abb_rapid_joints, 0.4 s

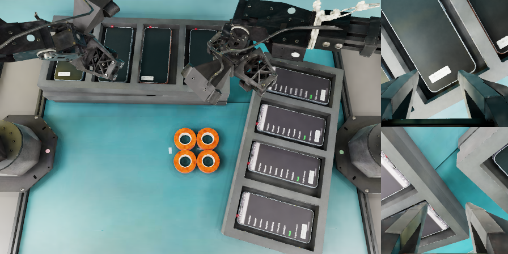R joints -19 12 1 -3 84 -63, 144 -102 157, 3 -13 -99, 73 68 -7, 36. L joints 28 -17 38 23 51 -39, 201 213 160, 42 -15 -89, -54 -84 -11, 38. Camera -136 5 694, 29 1 -96, 0 -100 -1
T_ROB_R: MoveAbsJ [-19.0,12.3,0.7,-3.5,83.9,-63.0], vmax, fine, tool0;
T_ROB_R: g_MoveTo 36.4;
T_ROB_L: MoveAbsJ [28.1,-16.6,37.8,22.9,50.8,-39.4], vmax, fine, tool0;
T_ROB_L: g_MoveTo 38.3;

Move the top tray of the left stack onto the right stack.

T_ROB_R: MoveAbsJ [-20.6,18.4,-9.2,-7.8,84.8,-74.1], vmax, fine, tool0;
T_ROB_R: g_MoveTo 36.7;
T_ROB_L: MoveAbsJ [22.4,-20.4,43.8,32.6,51.9,-59.4], vmax, fine, tool0;
T_ROB_L: g_MoveTo 38.0;
